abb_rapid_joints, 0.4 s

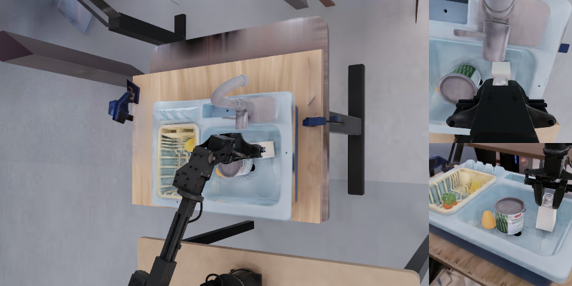R joints -18 11 0 -1 76 -23, 333 -107 108, 0 -2 -100, 9 -100 2, 22. Camera 326 -515 820, 4 58 -82, -3 -82 -58
MoveAbsJ [-17.6,11.4,-0.2,-0.5,76.0,-23.4], vmax, fine, tool0;
g_MoveTo 21.6;

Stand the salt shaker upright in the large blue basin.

MoveAbsJ [-18.0,11.7,1.1,-0.2,74.8,-23.6], vmax, fine, tool0;
g_MoveTo 14.7;
